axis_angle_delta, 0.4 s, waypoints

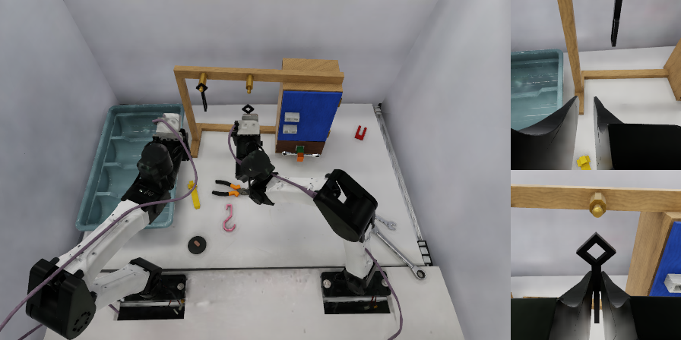R 419 10 297, 96 -3 28, -4 -100 4, 9. L 365 200 286, 99 -9 -6, -9 -100 0, 17. Camera -167 10 942, 53 -2 -85, -2 -100 1

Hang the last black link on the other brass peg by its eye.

right position: 1.4 0.2 2.1; rotation: 0.60 -0.78 -0.20 3.4; gripper: 0.0
left gripper: 1.7
